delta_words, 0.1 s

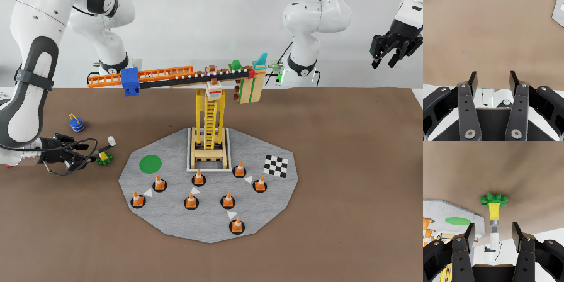R -366 816 539, 57 71 42, -59 -1 81, 55. L 531 574 716, 0 100 0, -100 0 -10, 50. Camera 890, 3 81 59, 100 -3 0

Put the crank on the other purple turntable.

R right 16 down 16 away 13 tipaway 0 L right 0 tipaway 0 close 1
